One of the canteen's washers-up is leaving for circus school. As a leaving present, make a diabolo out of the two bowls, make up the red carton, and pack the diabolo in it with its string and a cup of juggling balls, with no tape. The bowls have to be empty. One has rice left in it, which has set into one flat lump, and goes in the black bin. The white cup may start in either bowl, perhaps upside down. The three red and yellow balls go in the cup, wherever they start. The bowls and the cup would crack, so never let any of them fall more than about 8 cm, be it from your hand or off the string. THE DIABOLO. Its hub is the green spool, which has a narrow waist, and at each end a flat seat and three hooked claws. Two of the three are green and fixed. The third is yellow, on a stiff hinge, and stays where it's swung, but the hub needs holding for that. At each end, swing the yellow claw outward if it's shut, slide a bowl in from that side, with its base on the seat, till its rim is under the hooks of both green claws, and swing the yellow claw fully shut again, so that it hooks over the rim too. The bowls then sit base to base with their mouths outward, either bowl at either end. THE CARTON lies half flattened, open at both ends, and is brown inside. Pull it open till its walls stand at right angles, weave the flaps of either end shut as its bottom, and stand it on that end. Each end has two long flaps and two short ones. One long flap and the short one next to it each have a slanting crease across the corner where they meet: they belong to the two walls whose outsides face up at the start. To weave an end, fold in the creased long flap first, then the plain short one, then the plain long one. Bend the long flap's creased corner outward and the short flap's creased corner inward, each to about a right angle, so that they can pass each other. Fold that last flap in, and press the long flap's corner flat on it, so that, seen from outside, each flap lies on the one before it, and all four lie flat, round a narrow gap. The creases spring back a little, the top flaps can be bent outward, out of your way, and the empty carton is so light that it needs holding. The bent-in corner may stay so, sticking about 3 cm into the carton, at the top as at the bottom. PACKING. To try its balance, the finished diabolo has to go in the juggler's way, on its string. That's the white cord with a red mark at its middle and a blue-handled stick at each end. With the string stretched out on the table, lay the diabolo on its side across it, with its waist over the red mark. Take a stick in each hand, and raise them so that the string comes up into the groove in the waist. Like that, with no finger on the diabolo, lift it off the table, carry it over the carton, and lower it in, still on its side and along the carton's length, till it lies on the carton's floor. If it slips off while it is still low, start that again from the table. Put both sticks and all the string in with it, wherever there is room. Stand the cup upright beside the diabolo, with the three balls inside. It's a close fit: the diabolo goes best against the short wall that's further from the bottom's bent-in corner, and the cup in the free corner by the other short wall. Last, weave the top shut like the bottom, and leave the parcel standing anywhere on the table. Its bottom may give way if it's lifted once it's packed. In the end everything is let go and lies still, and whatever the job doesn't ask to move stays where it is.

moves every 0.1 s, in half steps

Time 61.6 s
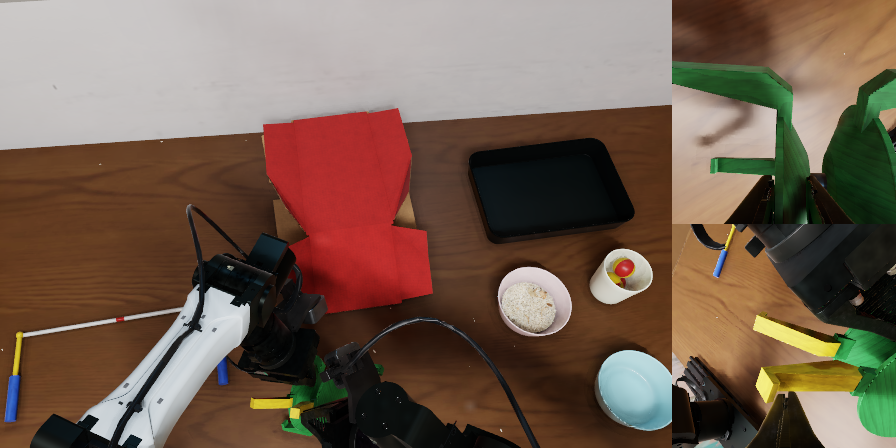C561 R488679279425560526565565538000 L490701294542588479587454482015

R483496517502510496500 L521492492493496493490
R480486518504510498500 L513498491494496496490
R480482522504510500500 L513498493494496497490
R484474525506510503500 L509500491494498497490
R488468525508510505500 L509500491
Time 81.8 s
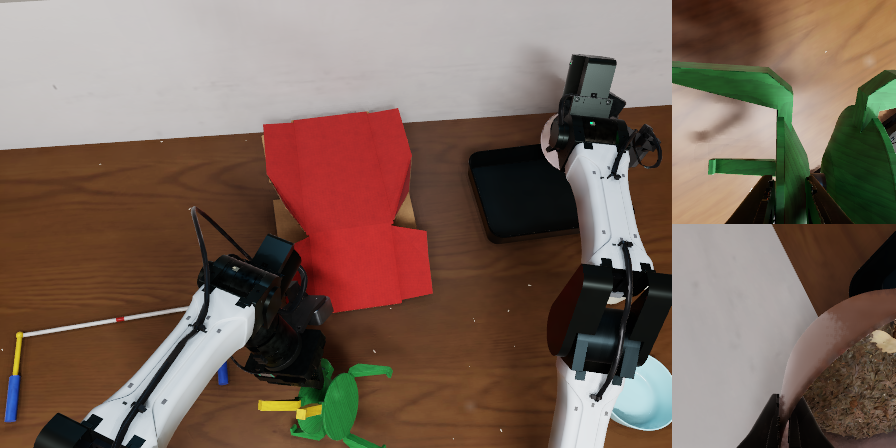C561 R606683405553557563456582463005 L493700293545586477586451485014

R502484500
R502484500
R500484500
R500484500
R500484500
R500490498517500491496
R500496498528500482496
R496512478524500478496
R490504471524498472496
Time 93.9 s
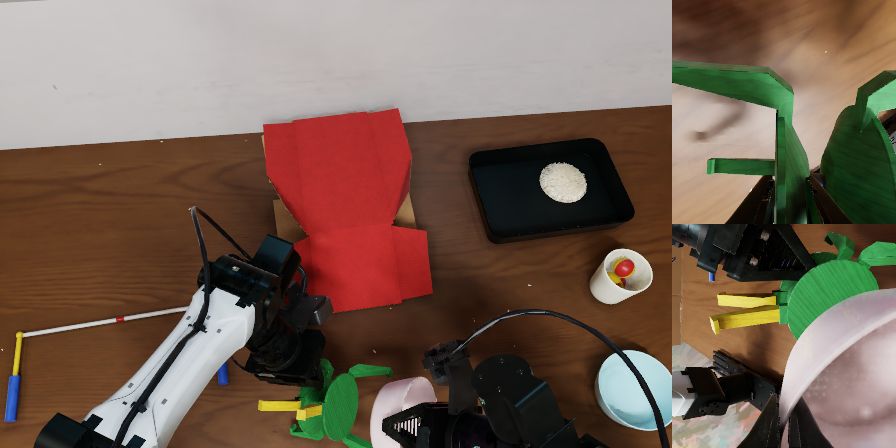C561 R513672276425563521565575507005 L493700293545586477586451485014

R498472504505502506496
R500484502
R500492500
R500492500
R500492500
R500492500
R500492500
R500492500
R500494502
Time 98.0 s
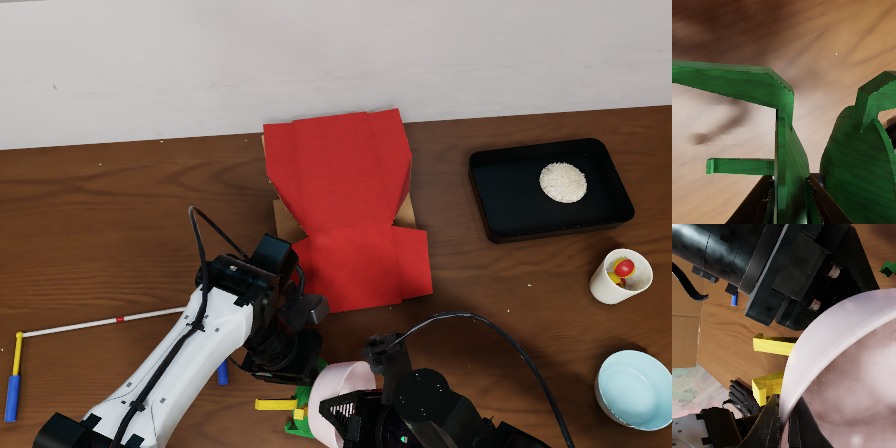C561 R494675281421555528560580510005 L491701293543587478587453485014

R506532495495500492496 L508494497
R504528494495500494496 L508494497
R504528494495500494496 L508494497
R506530495495500494530 L508494497
R508536497496500496530 L508494497
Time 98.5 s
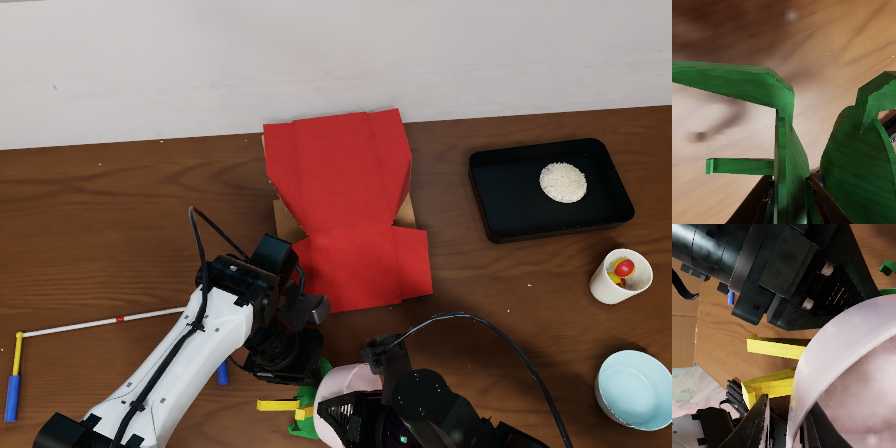C561 R494676281422556528560579510015 L492700293545586477586451485014

R508536499496500496519
R508522501 L490506503505500508490
R510518503500500502500 L486508505505500512490
R510520503 L486508505505500512490
R510516501 L485508507505500510490
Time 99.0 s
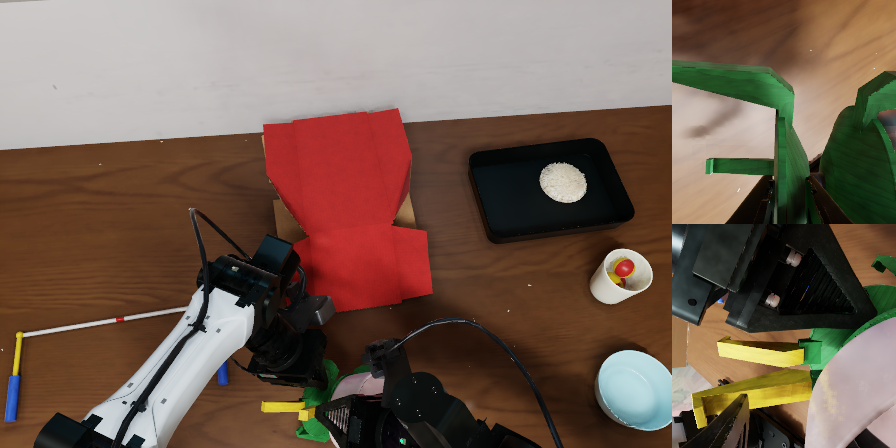C561 R495681281423557527561579508033 L495699292549584476584447487014

R508506499 L483508507505500510490
R531486491 L483508507505500510490
R554470483 L483508507505500510490
R562446477506498499500 L483508507505500510490
R552430474510496497500 L483508507505502510490
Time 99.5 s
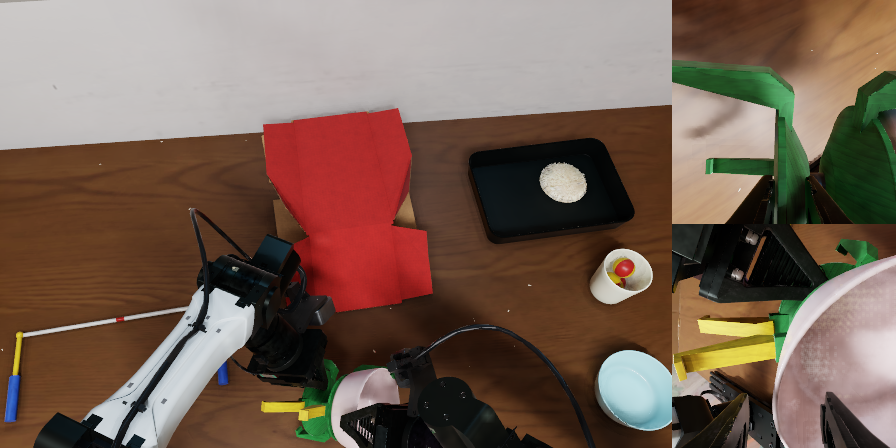C561 R504680277426562526565576505033 L494699292549584476584448487014

R513416483521496490481 L485508507505500510490
R483412492530496480481 L488506505505500508490
R462424499535500471490 L490504505503500506490
R457444510535506463500 L492504503503500506490
R454460522535514461485 L492502503
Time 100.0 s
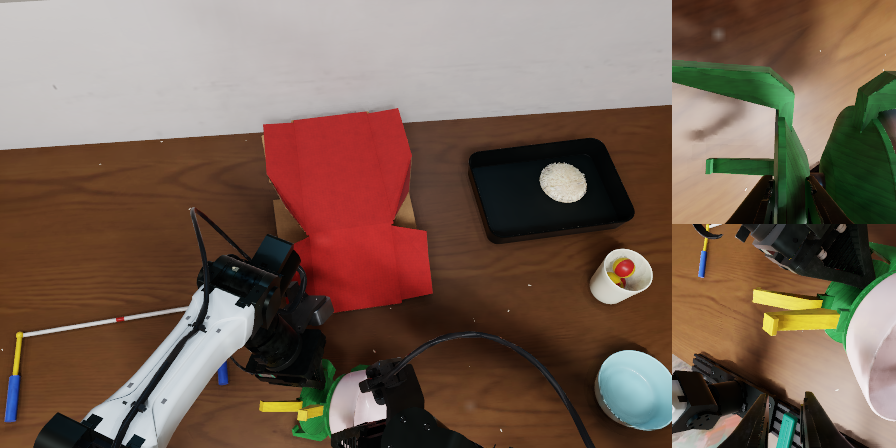C561 R498669272435570529576562521009 L494700292547585476585449486014

R451462530535520463486 L494502503
R453480536529524466500 L494502503
R457488538522524476500 L494502503
R467496537518522481500 L494502503
R482492527513518489500 L494502503
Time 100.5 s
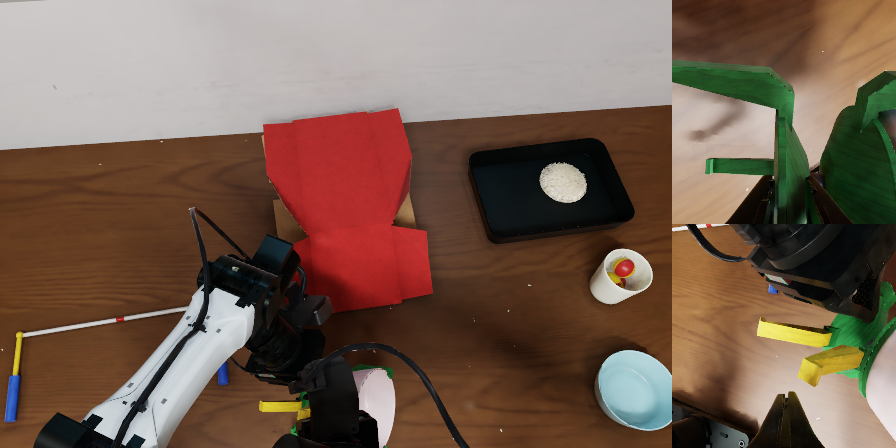C561 R488671275456579542590539521000 L493700292546586477586450486014

R486490523509514493500 L496502504
R484490519506512495500 L496500502
R483492517506510495500
R485496515506510495500
R487492513504508496500
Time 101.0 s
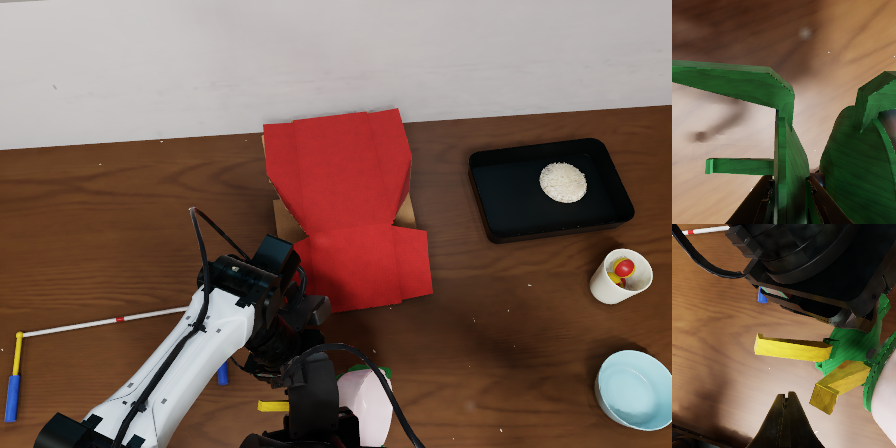C561 R484673278463581546593533517000 L493700293545586477586452486014

R487492513504508498500
R487492511504508498500
R487494511504508496500
R491490509504506498500
R495486508506504501500
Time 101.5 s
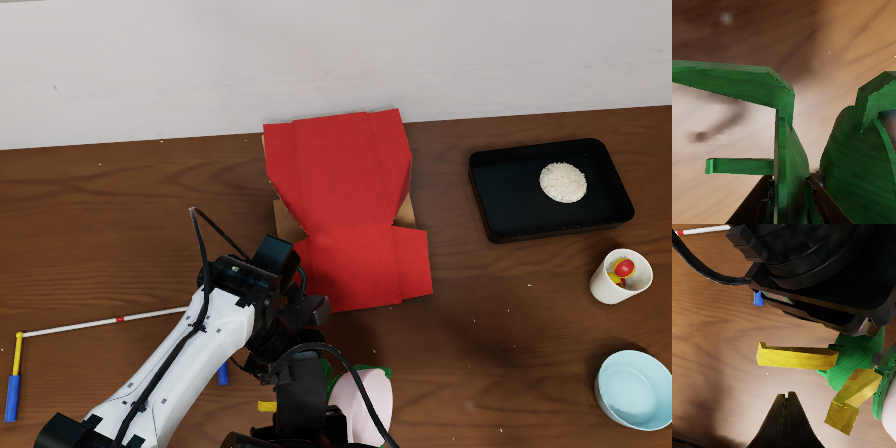C561 R482675279467582546594530514000 L493700293545587477586452486014

R497482508506504501500
R497482506504504502500
R497482506
R499484506
R497484506
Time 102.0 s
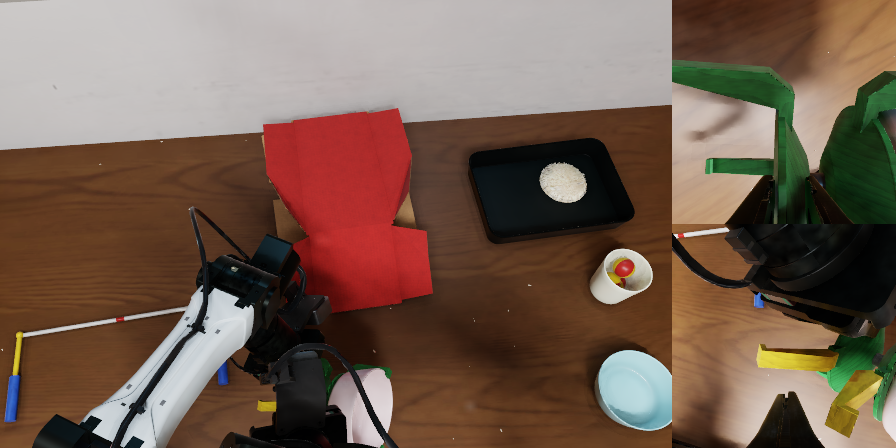C561 R482674279467582547594531514000 L493700293545587478586452485014

R497484506
R499484506
R499484506
R499484506
R497484506
R499484506
R499488506
R500490504
R500490504
R500490504
R500490504
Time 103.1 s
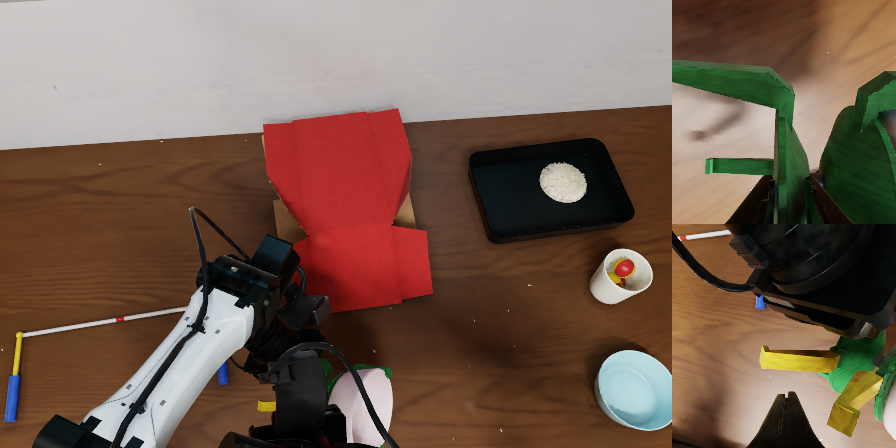C561 R482674279466581547594531514000 L493700293545587478586452485014

R500490504
R500492504
R500496502
hold
hold
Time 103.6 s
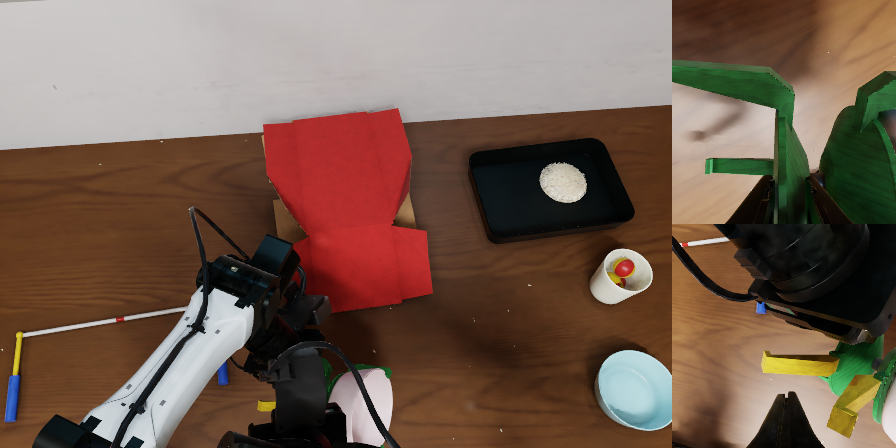C561 R482672279467581549594531513000 L493700293545587478586452485014

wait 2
R504508502
R510518505502500498500
R515526507
R523538508
R529540511501500494500
R531534511
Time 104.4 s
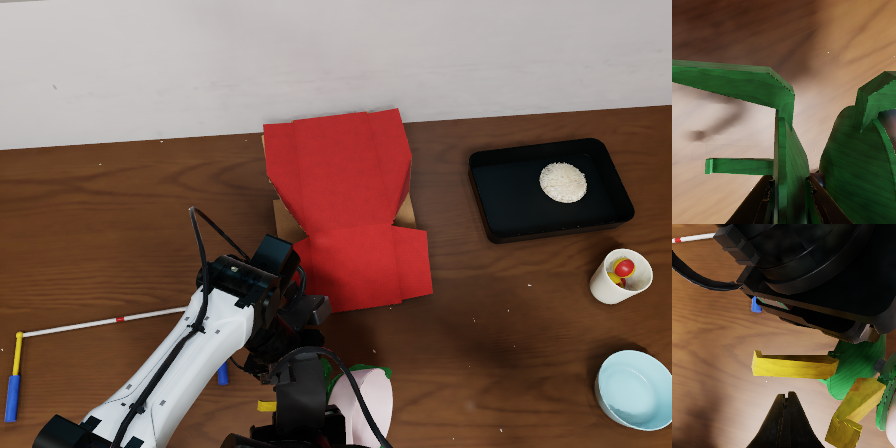C561 R482677280467581549594530513000 L493700293545587478586452485014

R527520508
R525512508
R536502503
R550498500
R562498499502498502500
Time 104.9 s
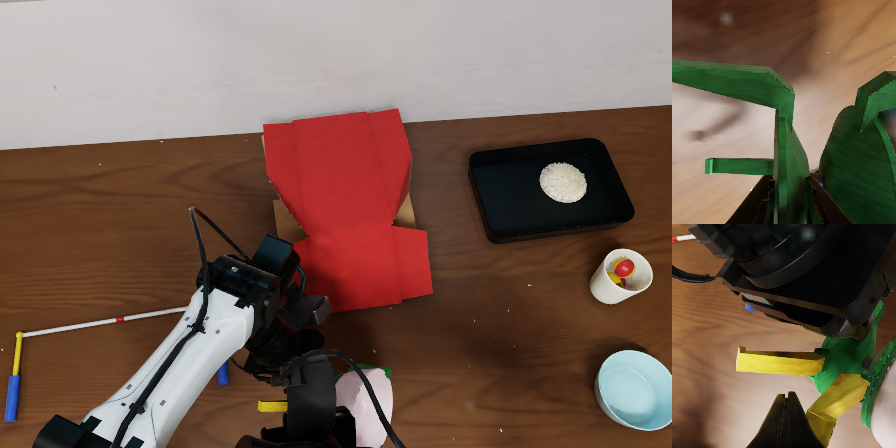C561 R485677279465580549594532514000 L493700293545587477586452486014

R568502500500496504500
R572514502500494504500
R572524506500494502500
R555526509
R551534510500496496500
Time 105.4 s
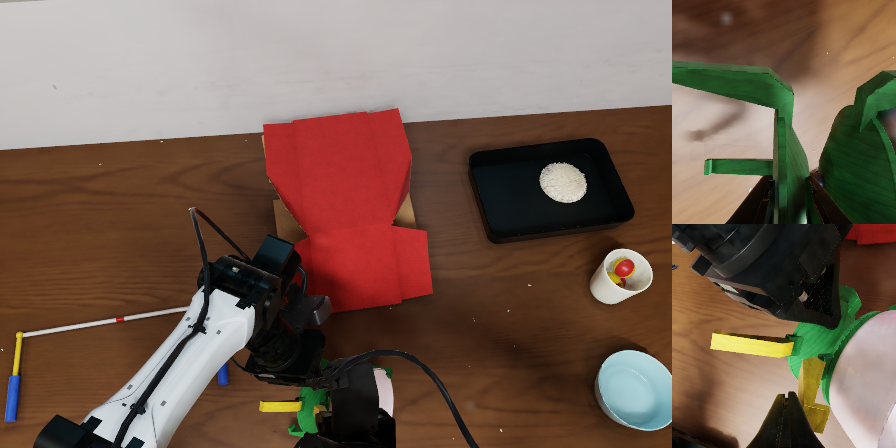C561 R493675278457577547590539518000 L493700293545587478587452486014

R547538512502496496500
R553542513500496496500
R545540514501498492500
R537540513501500492500
R531540511501500494500
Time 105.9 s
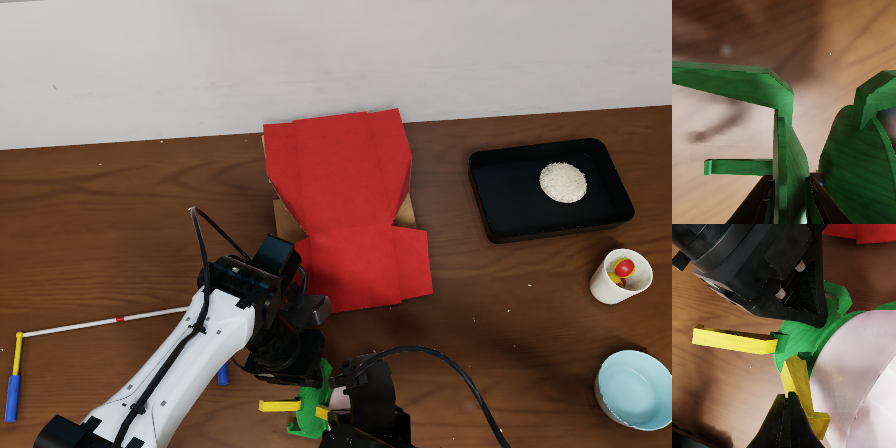C561 R497677279453575546588543521000 L493700293544587478587452485014

R537542511501500494500
R539546513501500492500
R539548513501500492500
R535546511501500492500
R532540507499500490500
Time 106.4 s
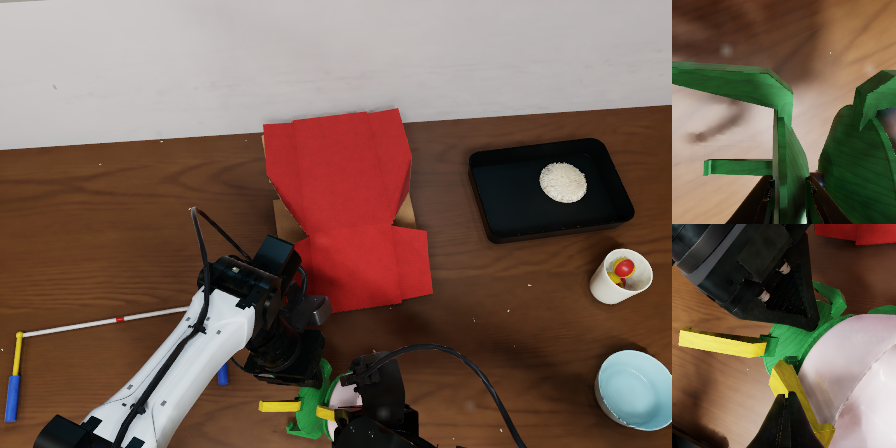C561 R499679280450573546586545522000 L493700293544587478587452485014

R528538506499500488500
R528536506499500488500
R528536506499502490500
R526536506499502490500
R528536504499502490500
R528536506499502490500
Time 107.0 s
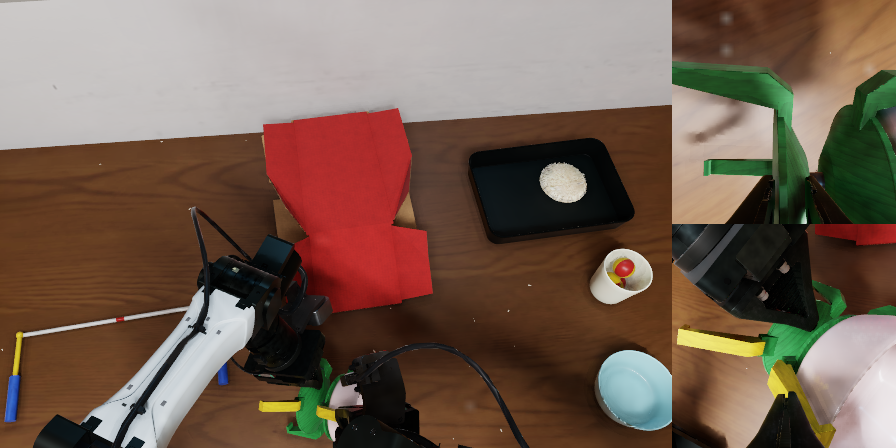C561 R499679280450573545586545523000 L493700293544587478586452485014

R526536506499502490500
R526536506499502490500
R526538506499504490500
R526538506499504490500
R526538506499504490500
R526538506499504490500
R528538504499504488500
R524532504499502490500
R520526504499502490500
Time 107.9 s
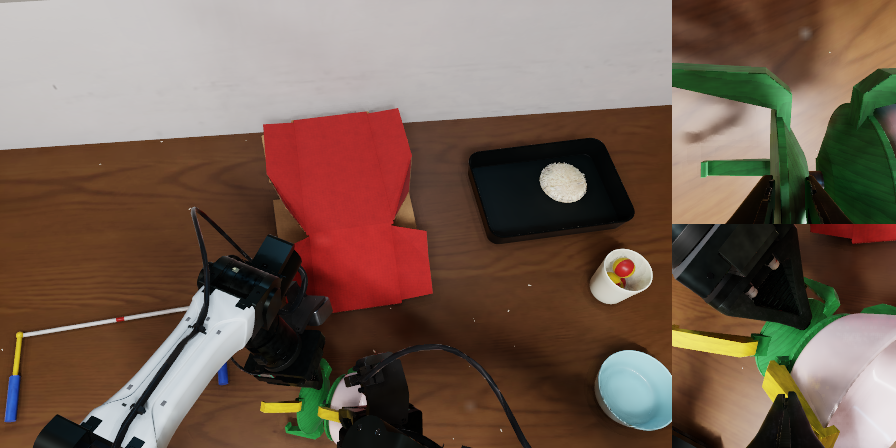C561 R500681280450574546586545522000 L493700293544587478587452485014

R518526504499502490500
R516524505499502490500
R516524505499502490500
R517496493501502494500
R516468479502502498500
R512454477
R521438484501508506532 L498504502496486502490
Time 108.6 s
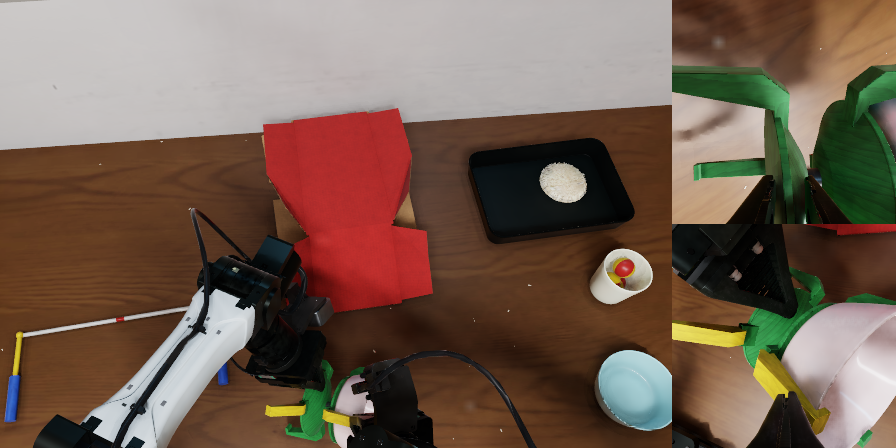C561 R504679278455577545589540522006 L494699292547585476585450487014

R533428487497510512532 L496510502494470505490
R552448500493514509519 L496512500490462505490
R557472513489514507500 L496508502489458507490
R559490519486514503500 L496508504487458507490
R557502513484508501500 L494512503487458509490
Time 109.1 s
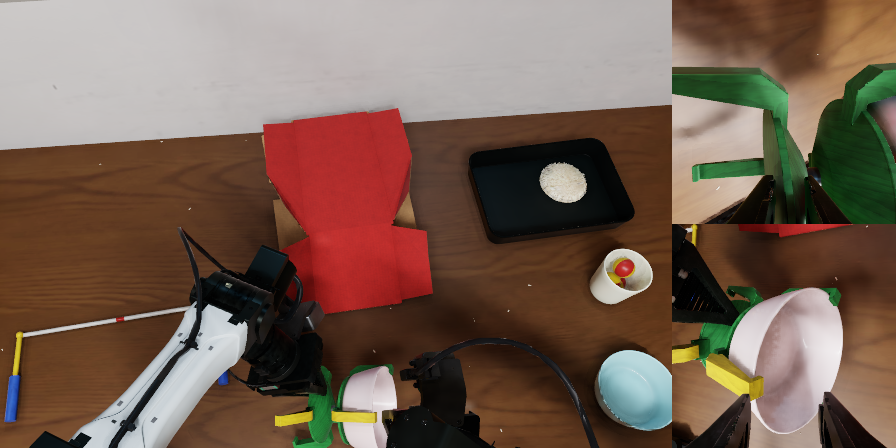C561 R519677280465582546593537506032 L495700290551584480586449507014

R557506511484502499500 L494512503487458509490
R557512509482500498500 L494512505487458509490
R558520507482498496500 L494512505487458507490
R556524505480496496500 L494512505487458507490
R558526503480496494500 L492514505485458509490
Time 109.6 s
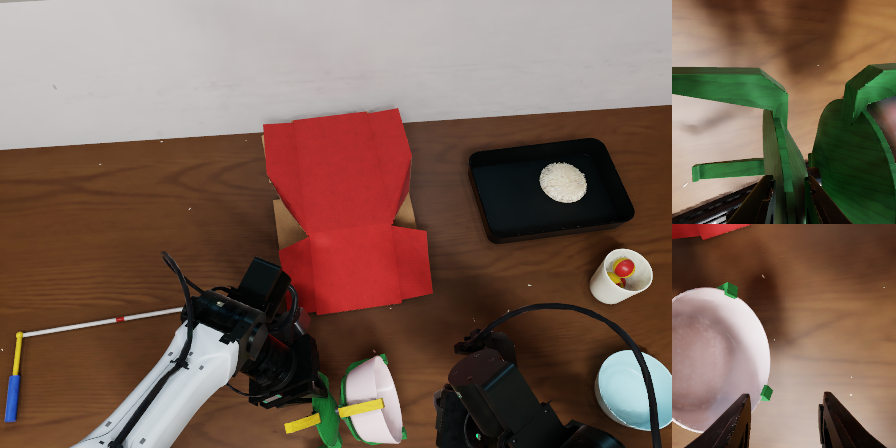C561 R536681285477589540595530489032 L495701289554583485582452529014

R556526507482494494500 L492512505485458509490
R555528509482494494500 L494514505487458509490
R555532511480494494500 L494514505487458507490
R555534511480494494500 L494514505487458507490
R557532513482496494500 L494514505485458509490
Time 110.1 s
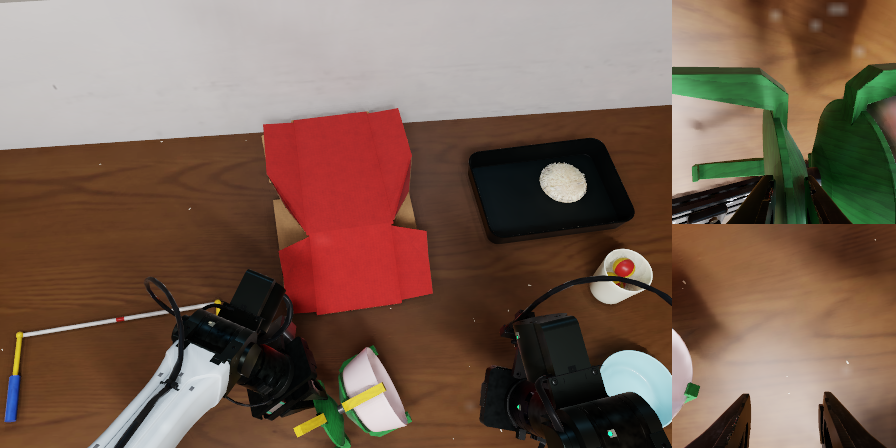C561 R551686288487594531596520478032 L495702289556582490575455549014

R557530513482496494500 L496514506485458509490
R559530513482498494500 L496514506487458509490
R561528517484498495500 L496514506487458509490
R561524519486500495500 L496514504487458509490
R564522526489500493500 L496516506487458511490
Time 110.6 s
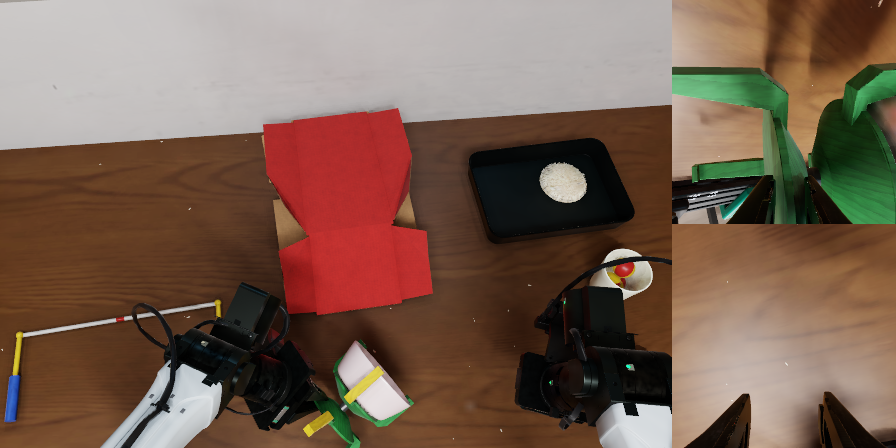C561 R567695290496599513594508468032 L496702288558581496560461570014

R568518532491502491500 L494518505487458511490
R571514536491504489500 L493520507487458511490
R577508543493504487500 L491520507489458513490
R580508545495506486500 L491518507489458513490
R581508543495506486500 L491518509489458513490
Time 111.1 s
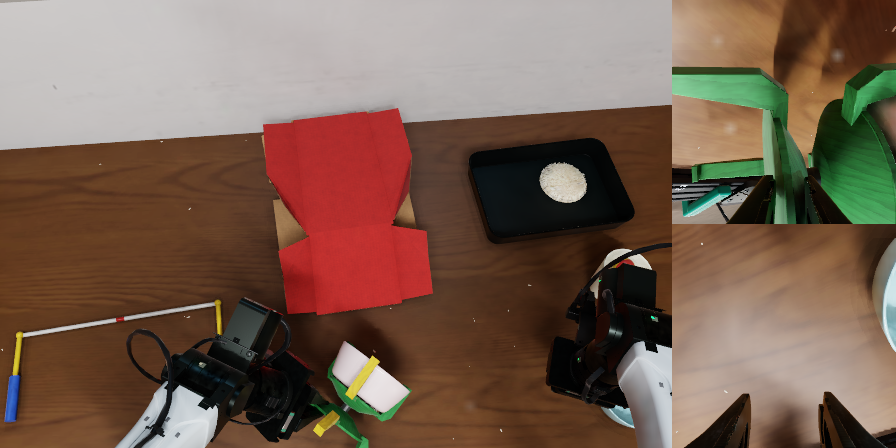C561 R582702293504600500592496461032 L496703287557582500544469585014

R581510541493508485500 L491520511489456511490
R575508541493506485500 L491520511491458511490
R567506540495506488500 L491520511491462513490
R557502537499504488500 L491518513495466512490
R541496534503502492500 L492516517499474512490
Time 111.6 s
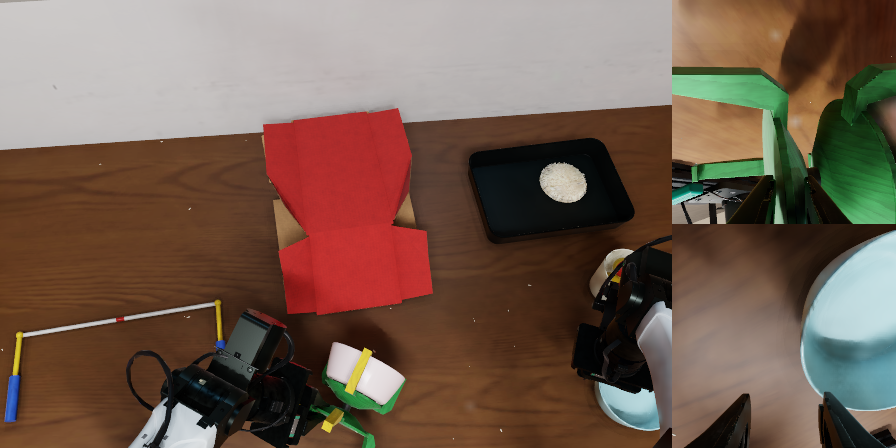C561 R595706297511599490589485457032 L496704287556583504527477593013

R524490526506500495500 L491526515499474512490
R514486525508500497500 L491534515499476512490
R510486525508500499500 L489538513499476512490
R508486525510500499500 L489530513501480512490
R506488525510500501500 L490528517503484510490
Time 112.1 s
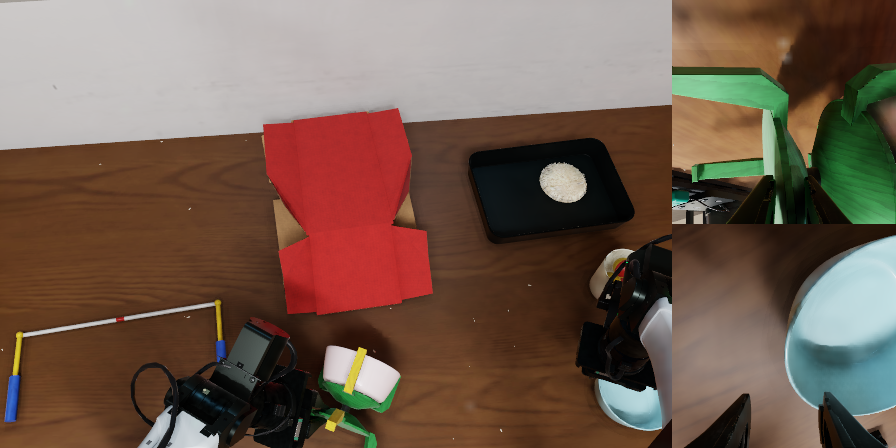C561 R597706297513598489589483457032 L496708286555584506519481596013

R506488525508500501500 L490528517505488510490
R506488525508500501500 L490532517505490510490
R506488525510500501500 L491536515503492512490
R504488522508500501500 L491536515503492512490
R504488522508500501500 L489534513503492512490
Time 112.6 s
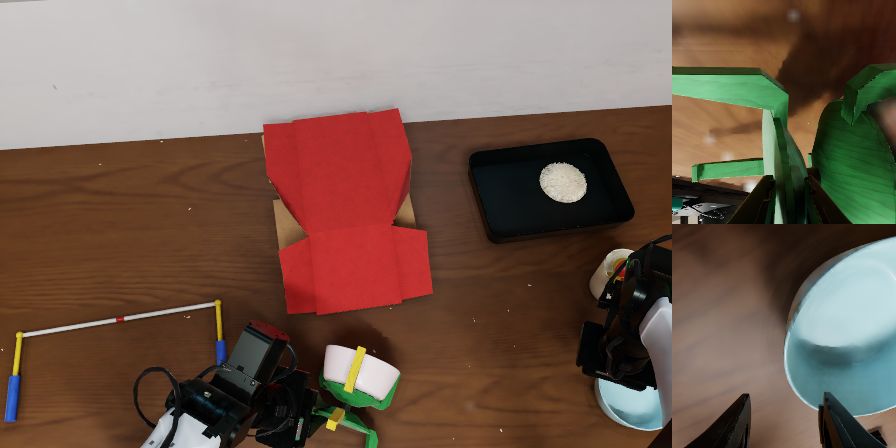C561 R597706297513598489588483457032 L497709287555583508518479596013

R504488524510498501500 L489530513501492512490
R504488524510498501500 L489526513503492512490
R504488522508500501500 L491524515503492512490
R504488522508500501500 L491524515503492512490
R504488524510500501500 L491524515503492512490
R504488522510500501500 L491524515503492512490
R504488522508500501500 L491524515503492512490
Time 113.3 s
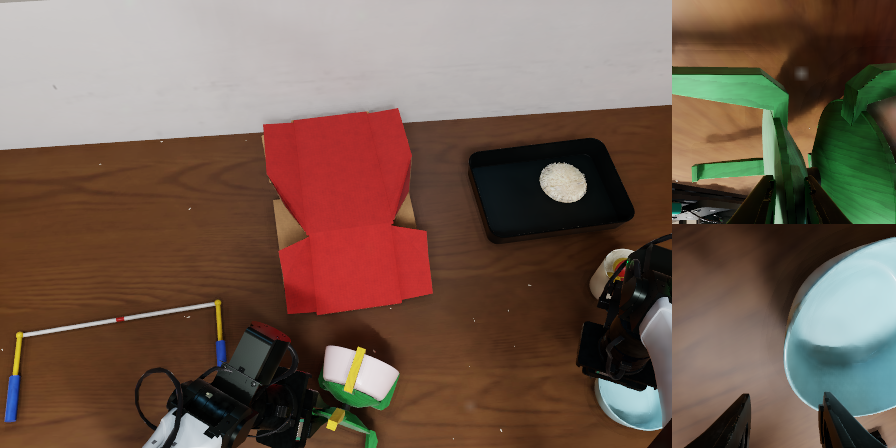C561 R597706297513598489589483457032 L497710287555583508517480596013

R504488522508500501500 L489520513503494510490
R504488522510500501500 L491514509501494508490
R504488524510500501500 L492512505501496506490
R504488522508500501500 L492510503499496506490
R504488522508500501500 L492510503499496506490
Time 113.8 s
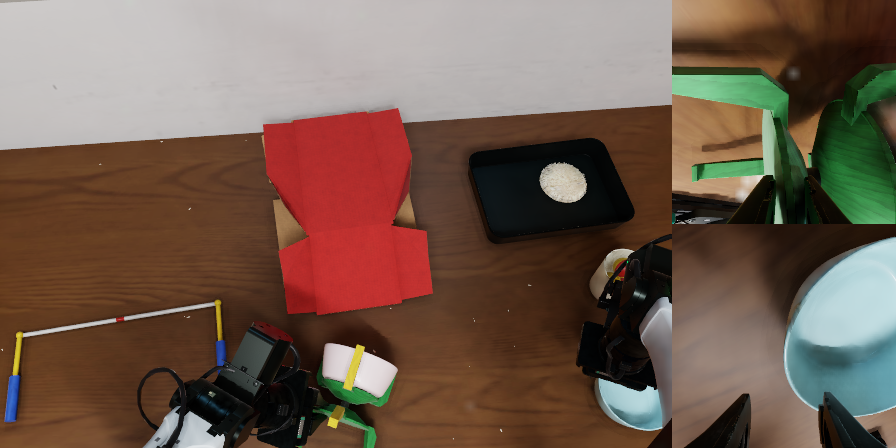C561 R597706297513598489589483457032 L496712288553584510516479596013

R504488522510500501500 L492510503499496506490
R504488524510500501500 L492510503499498506490
R504488522508500501500 L492510503499498506490
R504488522508500501500 L492510503499498506490
R504488524510500501500 L492510503499496506490
R504488524510500501500 L492510503499498506490
R504488522508500501500 L492510503499498506490
R504488522508500501500 L494510503499498506490
R504488524510500501500 L494510503499498506490
R504488522510500501500 L492510503499498506490
R504488522508500501500 L494510503499498506490
R504488522508500501500 L494510503499498506490
R510510525510500501500 L494510503499498506514
R514534525510500501500 L494510503499498506514
R513544517 L476484500499498506511
R502548498 L462454497
R500538498 L461430505508500499500
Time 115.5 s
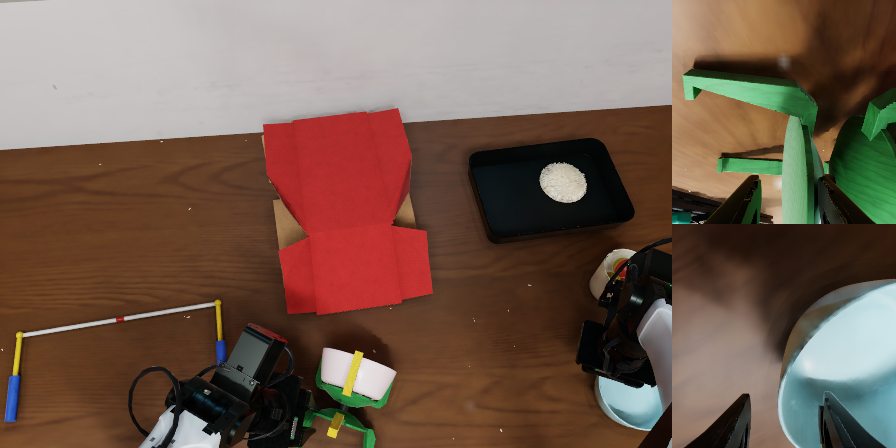C561 R600712300515599492588483455032 L492713285548588505515487598026

R500534502 L472408518521510494540
R500538502 L480398520525522492540
R498534500 L488408519525524492536
R496522498 L500408520531536491518
R496512502 L507410517533544493509
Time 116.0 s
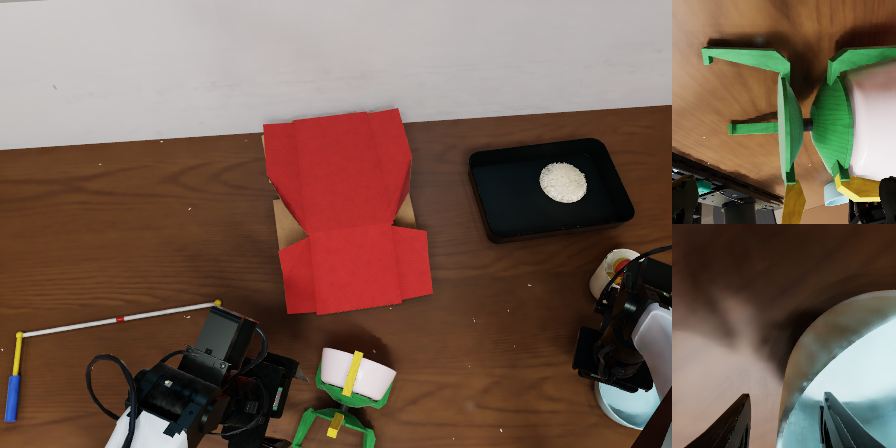C561 R600717299514599492588483456032 L487699286548588506523481595082

R497506506 L510406519537550491500
R496506504 L510406521539552491500
R496506504 L510416519539554491500
R496506504 L510424519537554491500
R496506504 L509436517537554491500
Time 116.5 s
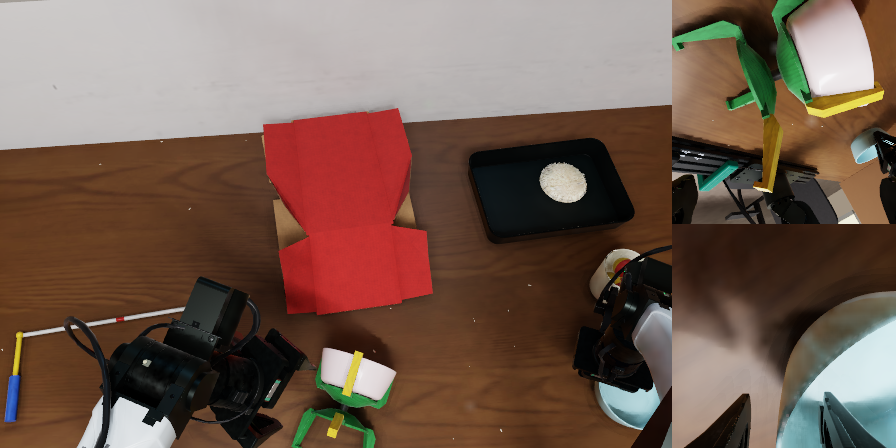C561 R600717299514599492588483456032 L488683288551585507549465580083

R496506504 L509442515537554491500
R496506504 L509448515539556491500
R496504504 L511454515539556491500
R496502504 L509462515539554491500
R496502504 L509466513537554491500
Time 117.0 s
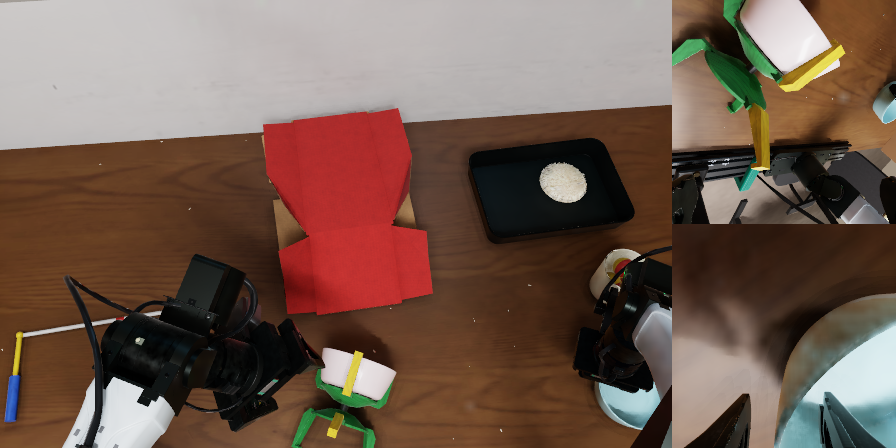C561 R601718299514599492588483456032 L489676290556583505571450550083

R496502504 L507472513537554491500
R496502504 L509474515539554489500
R496502504 L509478515539552489500
R496500504 L509476513539552487500
R496500504 L507476513539552487500
